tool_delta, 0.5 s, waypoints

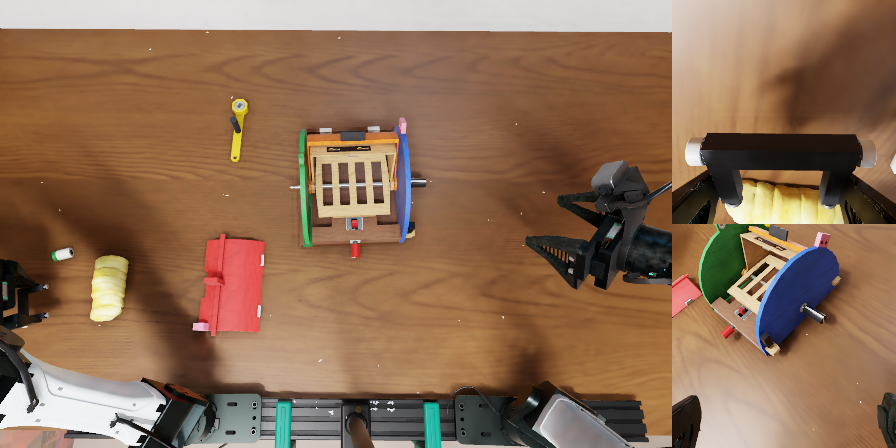R 280 554 189, -69 53 50, 67 21 71, 83. L -493 731 114, 22 97 6, -25 0 97, 56. Camera 786, 0 95 32, 100 0 0

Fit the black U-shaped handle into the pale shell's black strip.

R500500500500500500499 L467546474501514525489
